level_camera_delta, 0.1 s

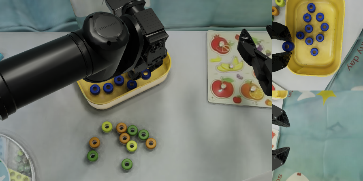R 261 633 392, -15 34 93, 99 0 16, 49. L 22 771 357, 3 99 12, 87 -9 49, 25. Camera 859, 0 93 37, 100 0 0

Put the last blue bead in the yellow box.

R500500500500500500501 L507521518501490500489
